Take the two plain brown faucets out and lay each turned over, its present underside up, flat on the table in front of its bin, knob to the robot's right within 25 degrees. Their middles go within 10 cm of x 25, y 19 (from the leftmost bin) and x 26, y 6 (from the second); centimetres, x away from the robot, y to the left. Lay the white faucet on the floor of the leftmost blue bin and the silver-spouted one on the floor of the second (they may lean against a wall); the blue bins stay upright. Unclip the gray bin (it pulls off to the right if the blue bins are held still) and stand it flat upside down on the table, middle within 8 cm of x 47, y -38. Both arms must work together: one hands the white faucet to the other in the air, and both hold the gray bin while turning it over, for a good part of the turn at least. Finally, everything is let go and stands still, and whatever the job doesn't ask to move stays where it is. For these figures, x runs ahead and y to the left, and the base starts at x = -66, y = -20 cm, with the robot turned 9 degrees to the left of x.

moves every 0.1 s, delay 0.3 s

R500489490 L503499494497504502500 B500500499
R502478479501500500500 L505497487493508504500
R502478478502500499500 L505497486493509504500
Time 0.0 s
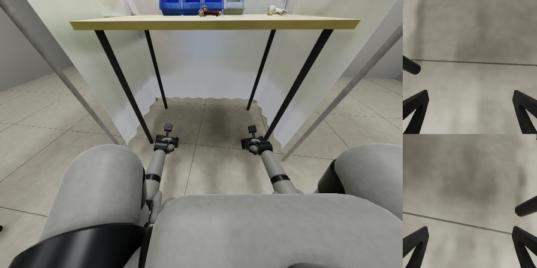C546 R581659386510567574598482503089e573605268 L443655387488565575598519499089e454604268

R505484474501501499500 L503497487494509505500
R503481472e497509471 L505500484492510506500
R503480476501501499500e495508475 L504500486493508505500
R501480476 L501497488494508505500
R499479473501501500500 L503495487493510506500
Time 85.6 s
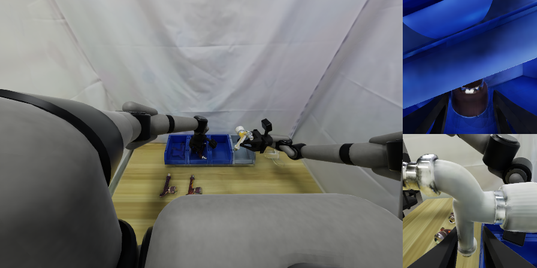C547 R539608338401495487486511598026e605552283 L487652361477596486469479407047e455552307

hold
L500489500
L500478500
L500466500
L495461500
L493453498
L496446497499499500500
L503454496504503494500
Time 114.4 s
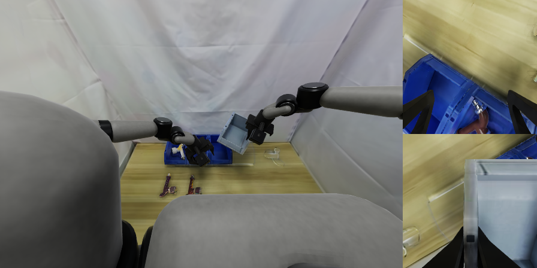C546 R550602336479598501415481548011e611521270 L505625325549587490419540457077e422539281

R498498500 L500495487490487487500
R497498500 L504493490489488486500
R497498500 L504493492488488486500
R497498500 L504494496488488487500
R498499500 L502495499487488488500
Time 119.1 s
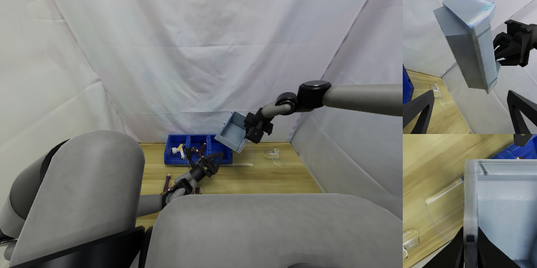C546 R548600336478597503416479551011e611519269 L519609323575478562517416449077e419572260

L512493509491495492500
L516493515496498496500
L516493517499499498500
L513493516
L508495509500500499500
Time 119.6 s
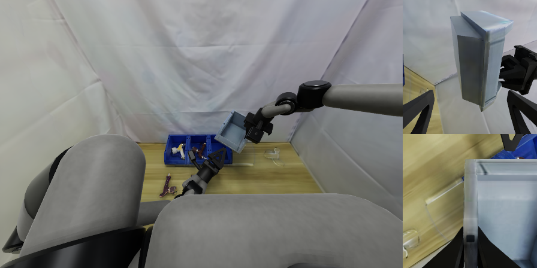C546 R548600336478597503416479551011e611519269 L523607326562481576507405470077e422579259

L506496508
L506497509
L506496509
L505496508
L505497507
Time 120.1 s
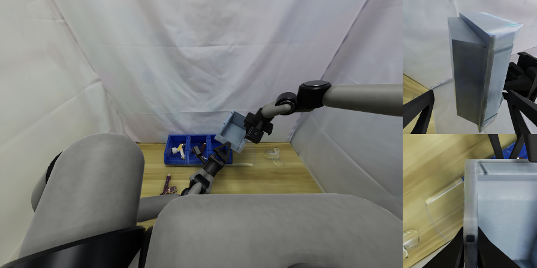C546 R548600336478597503416479551011e611519269 L528606331561480577505404472077e427583261

L505497508
L506496508
L503497506
L501497503
L500498501
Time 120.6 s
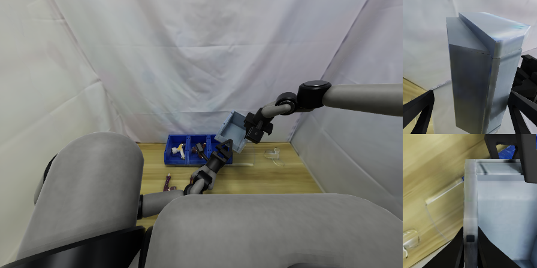C546 R548600336478597503416479551011e611519269 L531605334561480577505404472077e429584263

L500498501
L500498501
L501498501
L501498501
hold
L500499501500500501460
L500500501500500501460
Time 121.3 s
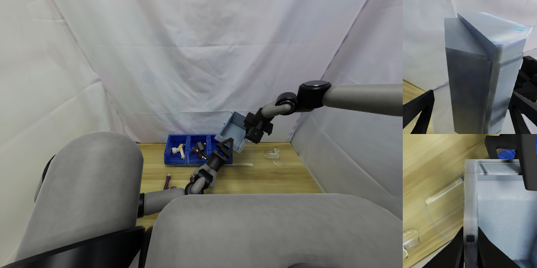C546 R548600336478597503416479551011e611519269 L531604335561480577505404471077e429584264

L499501501500500500460
L499502500500500500460
L499502500500500500460
L499501501500500500460
hold
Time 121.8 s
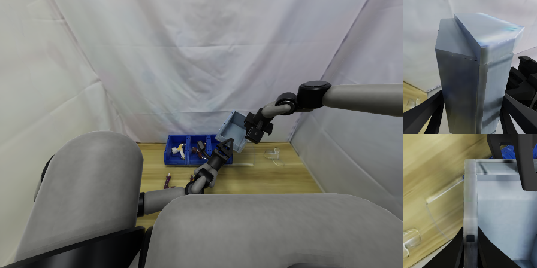C546 R549600336478598504417480552011e611519269 L532603335561480576505405471056e429584265

L499502500
L499502500
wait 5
R494498501506499503490 L493499504506500503490
R488498504514499506490 L487497507514499506490
R484498505517499507490 L484496507517499508490
R486498505517500507490 L485496506516499508490
R486497506517500507490 L484495507517499508490
R486496506517499507490 L485494507517499508490
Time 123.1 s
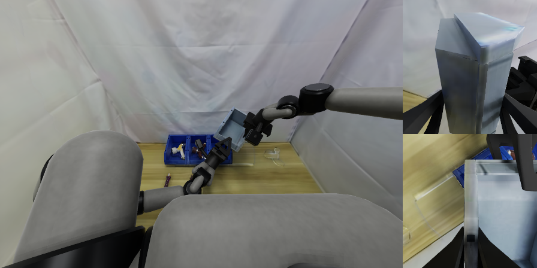C546 R547599338473595515418469548011e612519266 L529602337562473573509409459056e429583265

R486496506517499507490 L485493507516499508490
R486496506517499508490 L485493506516499509490
R485495505517498508490 L486492506517499509490
R486494506517498507490 L486491506517499508490
R486492506517498507490 L487490505516499508490
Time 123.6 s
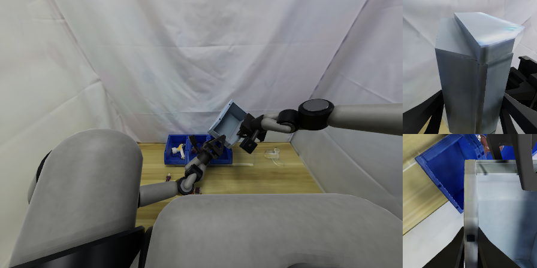C546 R540598341462582542423447534011e614519262 L522599340566461564520427435056e427581267

R486492505517499508490 L487489504516499508490
R487492505517499508490 L488488504517499508490e496496500
R488491505517499508490e497507508 L488487505517499508490e497497500
R488491504517499507490e496507510 L488485504517499508490
R488490504517499506490 L488485503516499508490
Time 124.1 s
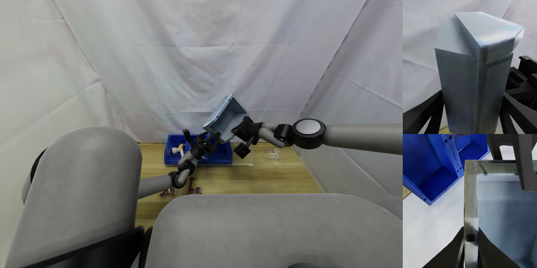C546 R534595344451561562431429514011e614523262 L516594343571453553530452417055e426578269

R489486505518500506490 L489481504518500508490
R490487503517501507490 L491482502518501508490
R491488502517501507490 L492483501517501507490
R492486502517501507490 L493481501517502507490
R494484500518502507490 L495479499517503507490
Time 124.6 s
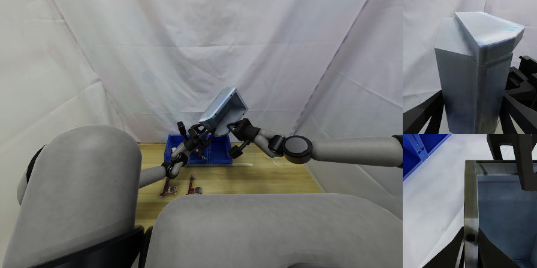C546 R529590347445533577440420492011e613529267 L511586345577449538535483408055e424575270

R495482499518503506490 L496477498518503507490
R495481497518504506490 L497477498517504507490
R497481497517504506490 L499477497517505506490
R498480495517505505490 L501476496517506506490e501496506
R500480495517506504490 L502476495518507505490
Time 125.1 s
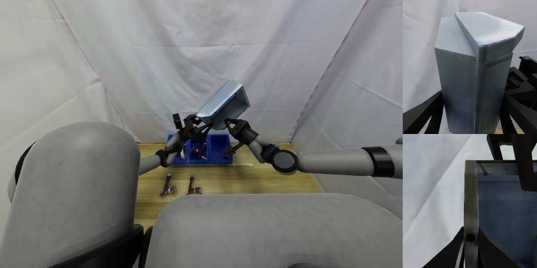C546 R526582347446503584449419470011e612538271 L509577345584450520531515406055e424572274

R502480494517507504490e495521506 L504476495517508504490
R504481493516508504490e494521505 L506478494516509504490
R503489494510505502490 L505485496510506503490
R501496498504502501490 L502493498504502501490
L501498499
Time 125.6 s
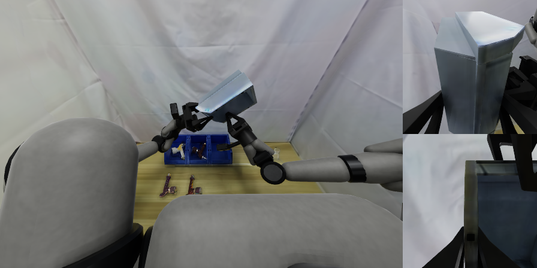C546 R526572345456474586451427453011e609547275 L509566343589455496518544412055e424570277

L501498498
R501499498 L501498498
R500499498 L501498498
L501498498
L501498499
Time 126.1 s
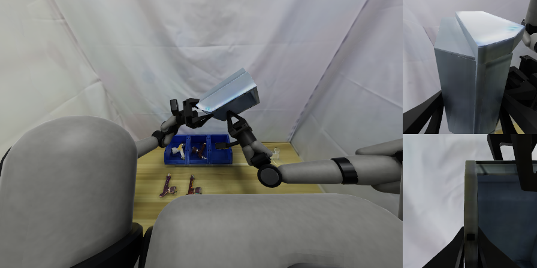C546 R526570345460468586451428451011e608550276 L510564343590457491515549414055e425569279

L501498499
L501498499
R500499500500500500530
R500499500500500500530
R501499500500500500524
R501500500500500500505
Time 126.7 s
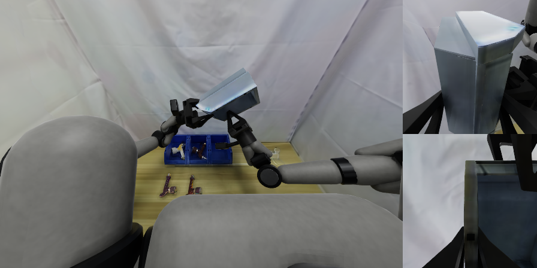C546 R526570345460468586451429450013e608550276 L510564343590457491515549414055e425569279

hold
hold
hold
hold
hold
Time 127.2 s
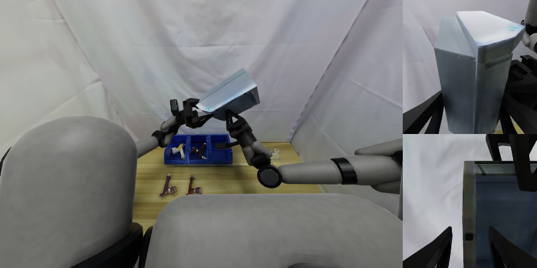C546 R526569344459467585451429449039e608550276 L510564343590457491515549414055e425569279

R506505488
R512510475499500499500
R516515468
R511506481
R510511487495501499500e509501483
R512519485490502498500e511499479
R514527484487502497500
R513526487488502497500 L511510501504497503490
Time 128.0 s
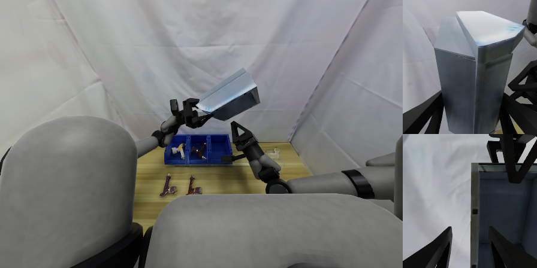C546 R531575334459469586450429451039e611550271 L510564343590457491515549414055e425569279

R511522490488502498500 L522520502507495506490
R510524489487502497500 L527524504507494506490
R506515492492501498500 L517514503505496502490
R507515492492502498500 L517515503505496502490
R508521488489502498500 L522521503506494505490
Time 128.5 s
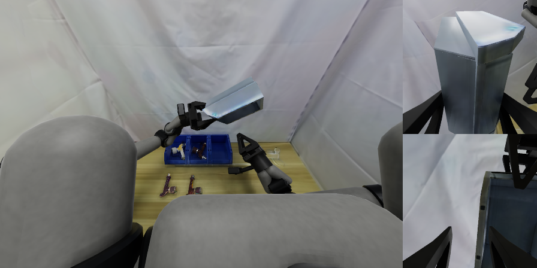C546 R537587328461488591445424467039e615548264 L516569343593464491514557419055e427571280

R511526485486503497500 L528525502507494506490
R508517490491502498500 L518517502504496503490
R508516489492502498500 L518515503504496502490
R509522483489503498500 L522521504506494504490
R511527478486504497500 L528526502507494505490
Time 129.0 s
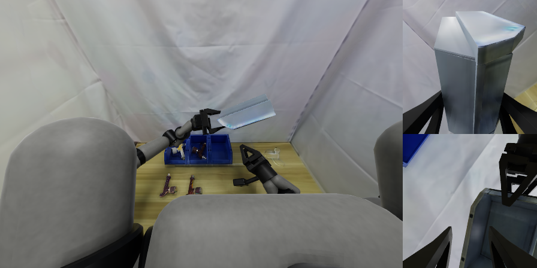C546 R541597322464505593441422481039e616546260 L527579344596474494514568428055e434577282

R507518486491503498500 L519517501504496503490
R507516486492502498500 L518515502504495503490
R509521480490503497500 L523519502506494505490
R512526475487504496500 L529523499507494505490
R508517483492503498500 L521513497505496502490
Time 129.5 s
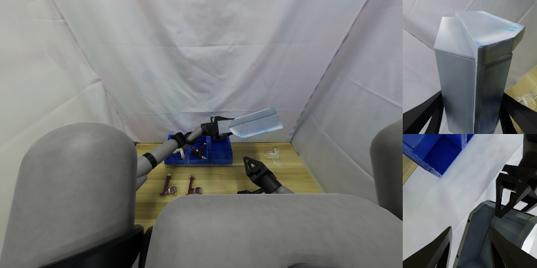C546 R545607315468521592437422496039e616545257 L537589345599483500513576437055e440585282

R509516484493503498500 L520511498505496502490
R510522478490503497500 L523516499507494504490
R513527474488504496500 L530519497508494505490
R511518483492503497500 L521512496504496502490
R506507494497502499500 L521511495505496502490e515513491
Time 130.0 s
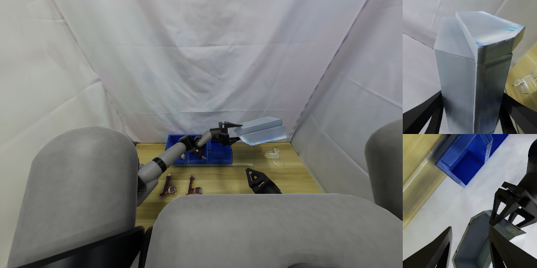C546 R548617305472536589435425511039e617545256 L548600346600493507509585448055e447591280

R503500500 L526515494508495504490
L531519492508494505490
Re502499494 L521510493504496502490
Re502499494 L522508492505497502490
L526514492508495504490
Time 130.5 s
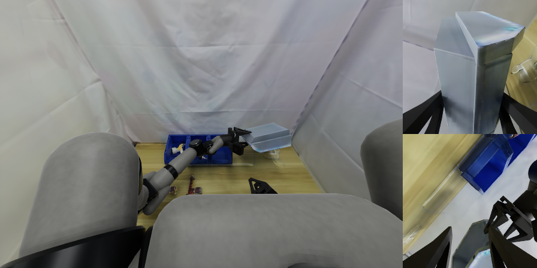C546 R551623299476545586433428519039e617546254 L560610345599503516504592460055e455597277

L532517489508494505490
L522511489504497502490
L520510492505496503490
L525514493507494505490
L534516486508495505490
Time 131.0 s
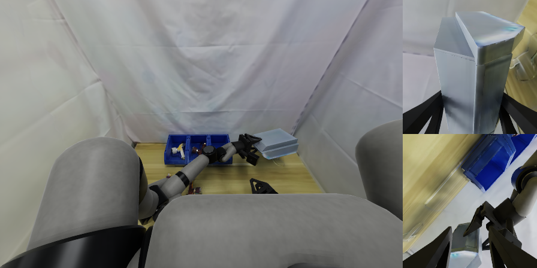C546 R552623299477545586433428520039e617546253 L572617342597509524498596472055e463602274

L523510488504498502490
L519510493505496502490
L524514493508494505490
L533515487508495505490
L522509488504498502490
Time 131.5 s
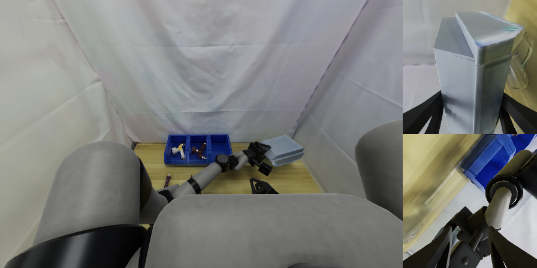C546 R553623299478545586433429520039e617546253 L583625339593515533490598482055e471604271

L512509495503498500490
L509514498503498501490
L510516496502499501490
L508511495
L505506496
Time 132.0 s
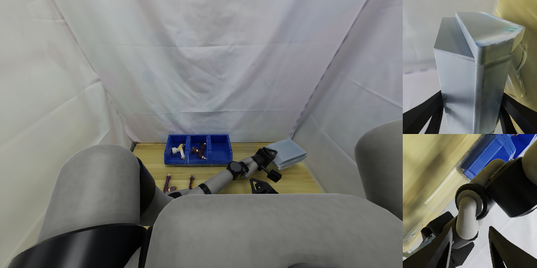C546 R552623299477545586433429520039e617546253 L592633336589518541484598491055e479604270

L503506498
L502506498
L502505498
L501505498
L502504498
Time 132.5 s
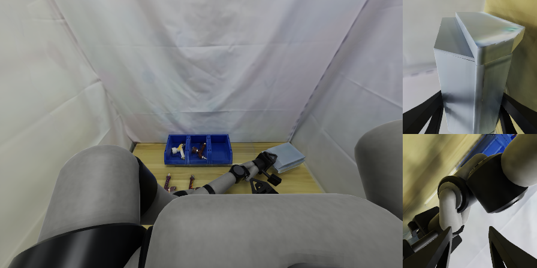C546 R552623299477545586433429520039e617546253 L594639335589519541483598492055e483604271

L502505498501499499490
L502502498
L501499498
hold
hold
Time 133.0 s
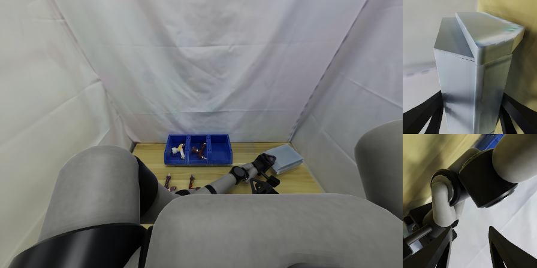C546 R552623299477545586433429520039e617546253 L594643335589518542483598493055e485603271

L500501498
hold
hold
hold
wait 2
L500499500500500500527
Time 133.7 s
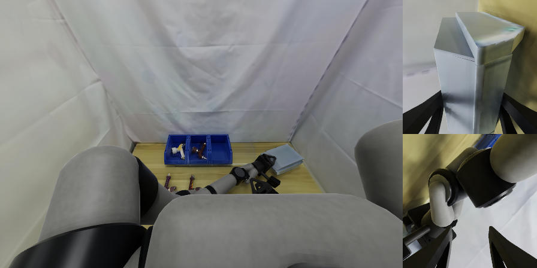C546 R552623299477545586433429520039e617546253 L594643335589518542483598493055e485604271

L500499500500500500527
L500499500500500500523
L500500500500500500505
hold
hold
hold
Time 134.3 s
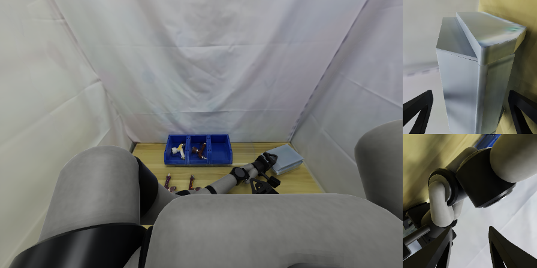C546 R552623299477545586433429520039e617546253 L594643335589518542484598493080e485604271

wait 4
L494500497
L489500495
L484500492
L481504488
L488504490
L490502492
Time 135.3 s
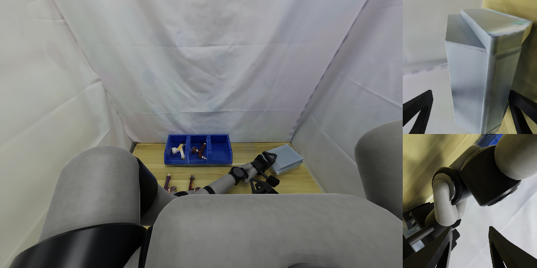C546 R552623299477545586433429520039e617546253 L592641335589516543485599495080e483604270

L490499492
L490497492
L490502492
L493501492e492503490
L494500493e494503490
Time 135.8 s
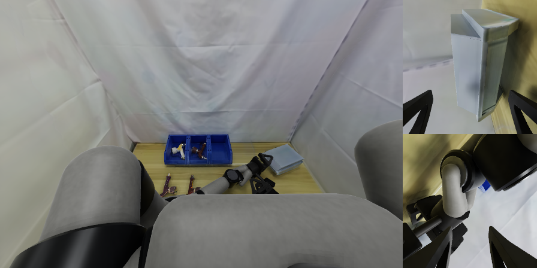C546 R552623299477545586433429520039e617546253 L586640332589515543485599495080e476606266

L494500494
L492501496
L494501496
L497501497
L499502497
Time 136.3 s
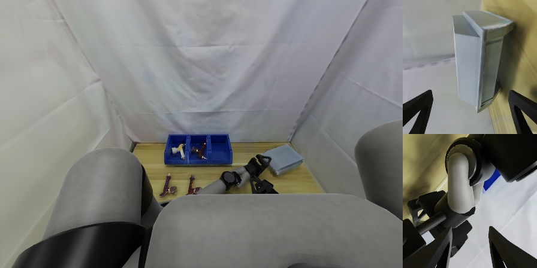C546 R552623299477545586433429520039e617546253 L583639330589516543486599494080e472607263

L500502498
L500501498
L500501498
L500501498
hold
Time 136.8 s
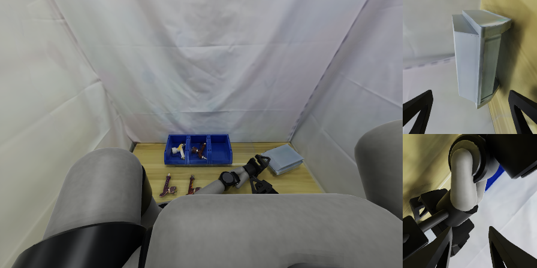C546 R552623299477545586433429520039e617546253 L581639329589516543485599494080e470607263

hold
hold
hold
hold
hold
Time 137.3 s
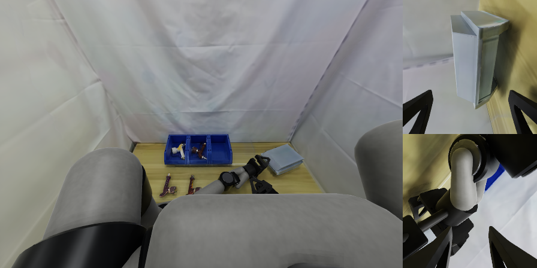C546 R552623299477545586433429520039e617546253 L581640329589517543484599494080e470607262

hold
hold
hold
hold
hold
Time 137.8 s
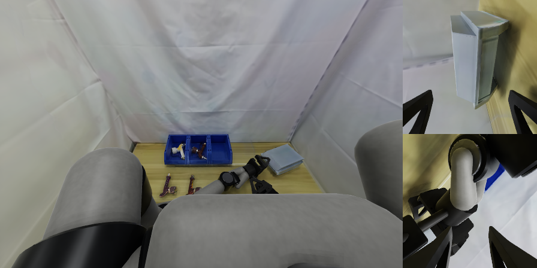C546 R552623299477545586433429520039e617546253 L581640329589517543484599493080e470607262

hold
hold
hold
hold
hold
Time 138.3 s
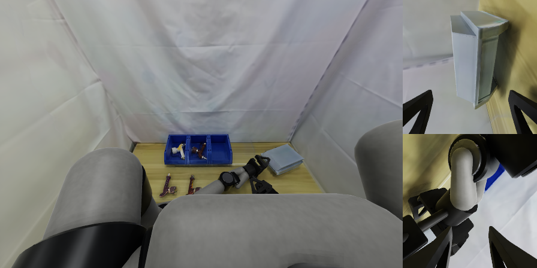C546 R552623299477545586433429520039e617546253 L581640329589517543484599493080e470607262

done
